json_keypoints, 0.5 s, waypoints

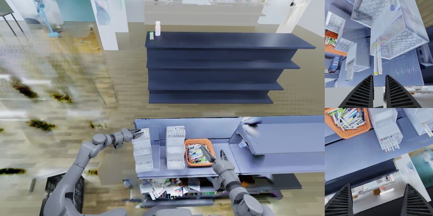R 347 -260 547, 93 3 -36, 10 94 32, 119. L 597 171 387, 56 -66 -50, 77 64 0, 27. Camera -58 57 1309, 70 -5 -71, -5 -100 2
{"right": {"points": [235.4, -263.4, 589.6, 340.8, -325.4, 524.5, 354.0, -194.8, 568.9]}, "left": {"points": [530.1, 251.0, 446.5, 615.3, 186.5, 387.0, 579.4, 156.3, 386.8]}}

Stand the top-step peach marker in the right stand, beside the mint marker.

{"left": {"points": [549.4, 229.8, 413.3, 635.4, 166.1, 353.8, 598.2, 134.7, 353.5]}}
